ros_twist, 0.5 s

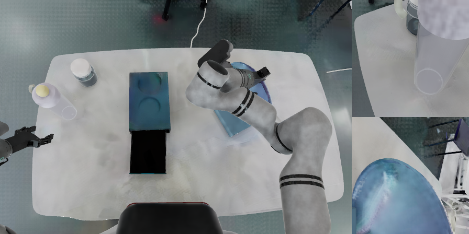R 460 -311 255, 36 -68 -64, 29 -57 77, 7. L 322 410 90, 50 -24 -83, -41 -91 2, 64. Camera 150 0 853, 29 -7 -95, -1 -100 7

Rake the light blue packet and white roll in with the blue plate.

right_twist: {linear: {x: -0.058, y: 0.106, z: 0.001}, angular: {x: 0.07, y: 0.04, z: -0.37}}
right_gripper: {position: 0.000}
left_twist: {linear: {x: 0.000, y: 0.000, z: 0.000}, angular: {x: 0.00, y: 0.00, z: 0.00}}
left_gripper: {position: 0.064}
